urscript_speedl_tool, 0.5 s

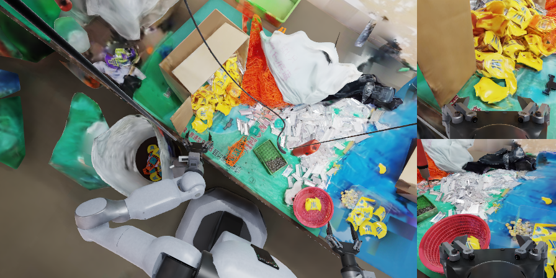R 527 1122 -226, 11 60 79, 99 3 -16, 90. L -39 1228 160, 8 63 77, 100 -1 -9, 89. Camera 1256, 0 99 10, 100 0 0

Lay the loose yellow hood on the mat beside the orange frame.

speedl(in_tool([0.000, 0.000, 0.000, 0.00, 0.00, 0.00]), a=5) # right
rq_move(0) # right
speedl(in_tool([0.000, -0.003, 0.043, 0.00, 0.00, 0.00]), a=5) # left
rq_move(0) # left
